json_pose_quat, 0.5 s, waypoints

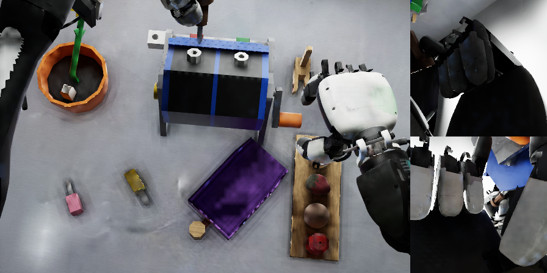R 491 -98 103, 10 77 -63, -99 -2 -17, 47, tips 43 109 69, 45 37 76, 27 74 5, 40 74 -9, 51 73 -27. L 585 73 225, -26 -88 -39, 86 -3 -50, 16, tips 36 -93 67, 35 -50 69, 12 -75 5, 24 -76 -10, 38 -78 -26. Camera 229 24 890, 27 3 -96, 11 -99 0
{"right": {"position": [0.491, -0.098, 0.103], "rotation": [0.351, -0.669, 0.607, 0.246], "gripper": 0.047, "thumb": [0.043, 0.109, 0.069], "index": [0.045, 0.037, 0.076], "middle": [0.027, 0.074, 0.005], "ring": [0.040, 0.074, -0.009], "little": [0.051, 0.073, -0.027]}, "left": {"position": [0.585, 0.073, 0.225], "rotation": [0.190, 0.499, 0.669, -0.516], "gripper": 0.016, "thumb": [0.036, -0.093, 0.067], "index": [0.035, -0.050, 0.069], "middle": [0.012, -0.075, 0.005], "ring": [0.024, -0.076, -0.010], "little": [0.038, -0.078, -0.026]}}

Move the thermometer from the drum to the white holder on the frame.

{"right": {"gripper": 0.044, "thumb": [0.043, 0.110, 0.069]}, "left": {"position": [0.603, 0.110, 0.205], "rotation": [0.439, 0.574, 0.547, -0.423], "gripper": 0.000}}
